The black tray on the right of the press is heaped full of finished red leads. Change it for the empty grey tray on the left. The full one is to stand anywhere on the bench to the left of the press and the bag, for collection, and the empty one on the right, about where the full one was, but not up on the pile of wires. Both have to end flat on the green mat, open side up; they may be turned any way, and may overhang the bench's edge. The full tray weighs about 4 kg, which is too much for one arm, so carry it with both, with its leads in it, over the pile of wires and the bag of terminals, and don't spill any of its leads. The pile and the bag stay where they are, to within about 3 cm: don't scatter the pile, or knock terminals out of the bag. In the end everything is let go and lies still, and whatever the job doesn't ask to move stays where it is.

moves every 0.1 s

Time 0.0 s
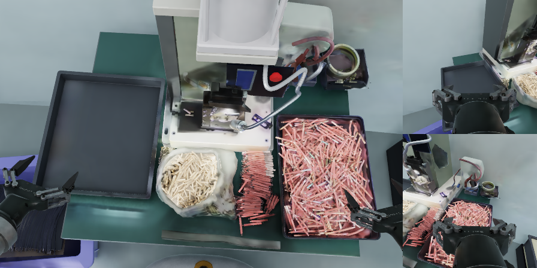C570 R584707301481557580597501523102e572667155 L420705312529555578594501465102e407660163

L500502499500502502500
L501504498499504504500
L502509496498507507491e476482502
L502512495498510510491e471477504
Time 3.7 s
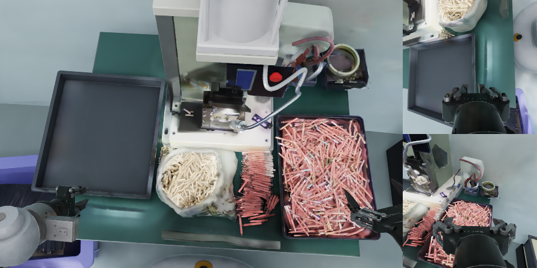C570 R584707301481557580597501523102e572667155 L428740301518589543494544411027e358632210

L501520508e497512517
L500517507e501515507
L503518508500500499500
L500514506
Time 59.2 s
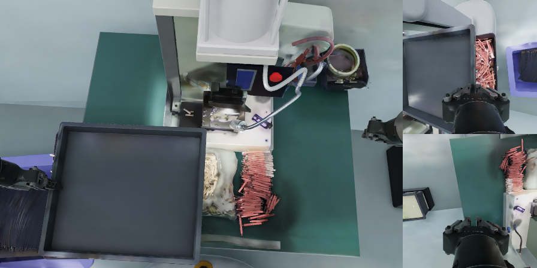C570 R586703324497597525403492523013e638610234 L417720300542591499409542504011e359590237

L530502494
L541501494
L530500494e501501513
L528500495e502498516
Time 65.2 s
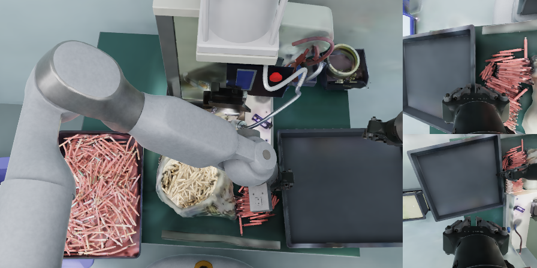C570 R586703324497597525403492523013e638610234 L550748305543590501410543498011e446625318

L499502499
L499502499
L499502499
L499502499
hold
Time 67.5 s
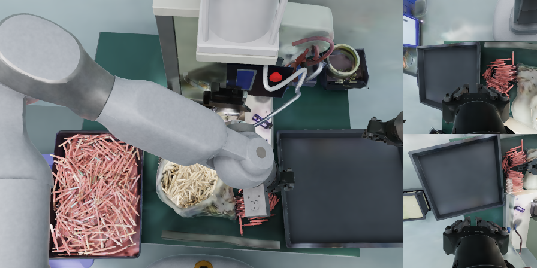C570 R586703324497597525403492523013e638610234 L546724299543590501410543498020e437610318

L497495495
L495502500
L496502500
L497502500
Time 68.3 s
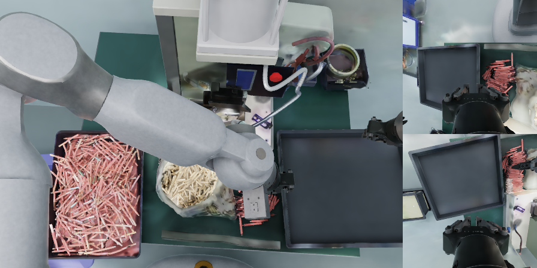C570 R586703324497597525403492523013e638610234 L545724299543590501410543498020e437609318

hold
hold
hold
hold
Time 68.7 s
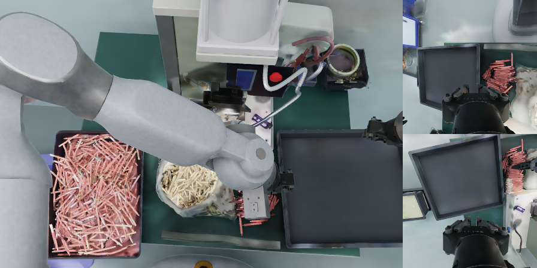C570 R586703324497597525403492523013e638610234 L545724299543590501410543498020e437609318

hold
hold
hold
hold
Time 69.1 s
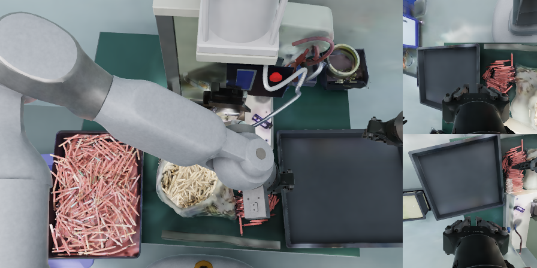C570 R586703324497597525403492523013e638610234 L545724299543590501410543498020e437609318

hold
hold
hold
hold
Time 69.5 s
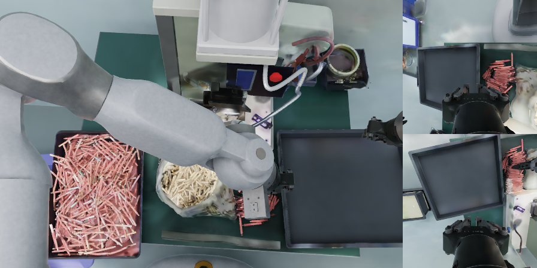C570 R586703324497597525403492523013e638610234 L545724299543590501410543498020e437609318

done
